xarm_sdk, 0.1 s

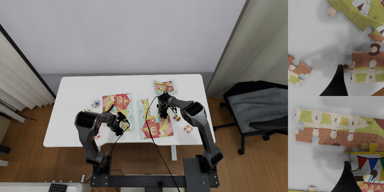R 340 -74 41, -2 0 -100, -97 -24 2, 51. L 219 247 40, 0 1 -100, -70 -71 -1, 62. Camera -142 33 1144, 50 2 -87, -1 -100 -2
right.set_servo_cartesian([340.0, -73.7, 41.2, 178.8, 0.3, -76.2])
right.set_gripper_position(437)
left.set_servo_cartesian([218.6, 246.8, 39.9, -179.5, 0.3, -44.6])
left.set_gripper_position(524)

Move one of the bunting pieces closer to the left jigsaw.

right.set_servo_cartesian([320.8, -50.0, 44.6, 179.8, 0.2, -72.4])
right.set_gripper_position(416)
left.set_servo_cartesian([226.6, 270.3, 44.8, -179.7, 0.1, -52.6])
left.set_gripper_position(505)
